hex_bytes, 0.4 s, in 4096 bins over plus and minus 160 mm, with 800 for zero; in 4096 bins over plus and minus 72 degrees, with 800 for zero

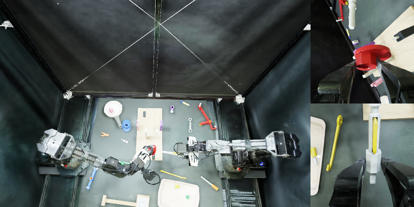R 177 1137 230, -48 87 0, 2 1 100, 22. L 1 1076 248, 56 59 59, -45 81 -38, 34. Camera 1249, 2 90 43, 100 -2 0

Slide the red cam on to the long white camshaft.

800800800800805802FFF8E26AF8A38E98CA977FFF
